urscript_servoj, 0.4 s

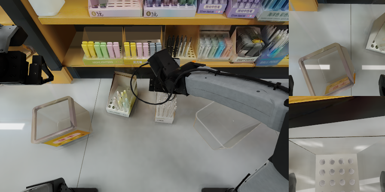R joints 35 105 76 -32 25 36, 403 -78 109, 61 -9 -78, -13 -99 2, 98. L joints 14 76 98 -84 6 10, 273 320 299, 47 0 -88, 2 -100 1, 98. Camera 25 20 581, 56 0 -83, 0 -100 0
servoj([0.6175, 1.8299, 1.3303, -0.5550, 0.4418, 0.6219]) # right
rq_move(1) # right
servoj([0.2357, 1.3345, 1.7022, -1.4625, 0.1134, 0.1820]) # left
rq_move(0) # left

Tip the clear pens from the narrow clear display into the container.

servoj([0.8425, 1.5338, 0.9807, -0.3037, 0.7565, 0.6630]) # right
rq_move(0) # right
